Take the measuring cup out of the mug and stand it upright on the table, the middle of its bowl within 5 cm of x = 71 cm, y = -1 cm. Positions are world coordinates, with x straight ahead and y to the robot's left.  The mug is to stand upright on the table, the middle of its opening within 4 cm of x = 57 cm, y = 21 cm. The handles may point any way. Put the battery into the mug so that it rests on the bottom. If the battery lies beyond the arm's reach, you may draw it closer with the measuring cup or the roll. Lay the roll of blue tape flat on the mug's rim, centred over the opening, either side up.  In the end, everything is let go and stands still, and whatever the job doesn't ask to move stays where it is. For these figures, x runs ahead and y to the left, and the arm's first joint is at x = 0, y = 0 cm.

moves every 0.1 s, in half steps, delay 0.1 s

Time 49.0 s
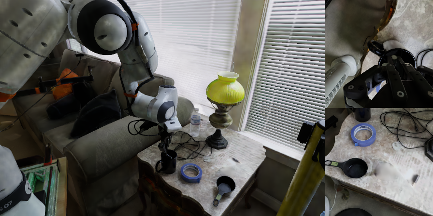C527 R507653427498600498537503593013e463502363

R519556515505502493490
R518538514503502492490
R519526513503502492490
R519518513502502493490
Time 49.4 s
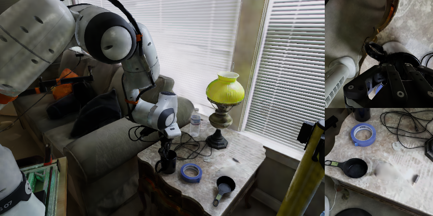C527 R507660427497600498537502593013e465508365

R518514514502502493490
R519514513502502493490
R518514511502502493490
R514514509503502495490
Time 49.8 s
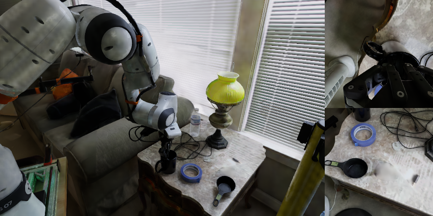C527 R508660428499600498537502593013e465508366

R509512508
R504508504501502499514
R503502503500500500508
R501498501500500500508
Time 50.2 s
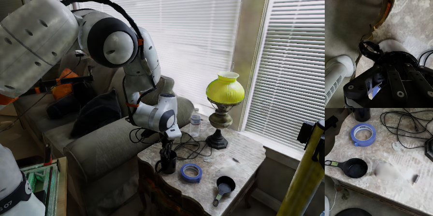C527 R509663428501600499538500592018e466510366

R500496500
R499496499
R497498497
R497498497
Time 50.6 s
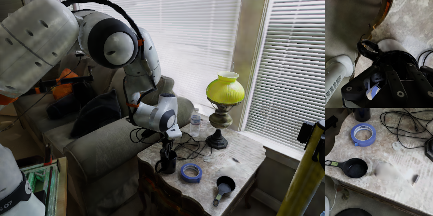C527 R509663429501600500538500592021e466510366

R497498497
R497498497
R497498497
R497498497
R497498497
R493484493
R491472490
R489448491
R489426491
R501414492
R509410489
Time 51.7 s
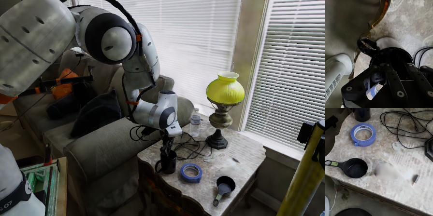C527 R510658430502600500538499593021e465507365

R535432485498496504508
R556458482498494504508
R558482484498492507505
R571498490499490508507
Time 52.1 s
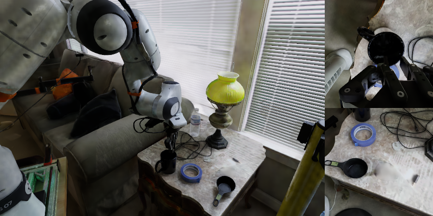C527 R515649429504600500537499593029e463502362

R579508499501490507507
R588516505502488509507
R567520510502492509500
R564522512502492509506
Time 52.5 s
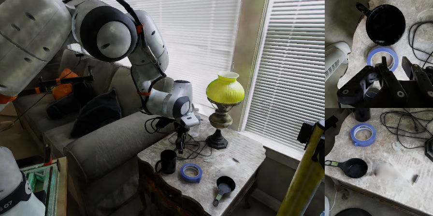C527 R528647426504600498533500594037e467506360

R560520514502492509506
R559516512504492507500
R553514512504492507500
R545514508504494507500
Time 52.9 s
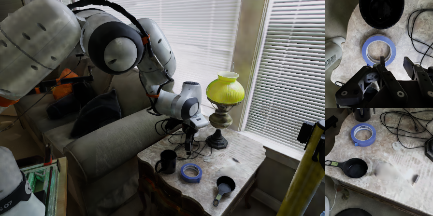C527 R538649426504600498530501595043e470512359

R536514508504494510500
R529512509504496510500
R524512509504496510500
R521510508504496507500
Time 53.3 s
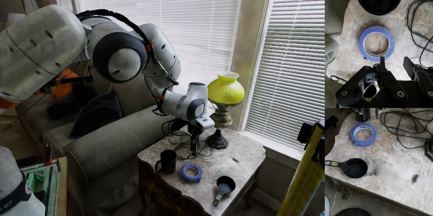C527 R543649426504600498528501596043e472516359

R514510507504496507500
R508514506504498507500
R505520506502498509500
R504520504502498509500
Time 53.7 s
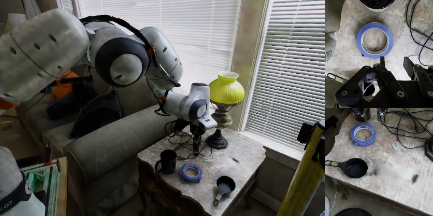C527 R546650427504600498527500596043e473518359

R501516504502498509500
R501512504504498507500
R498508504504498507500
R498506504504496507500
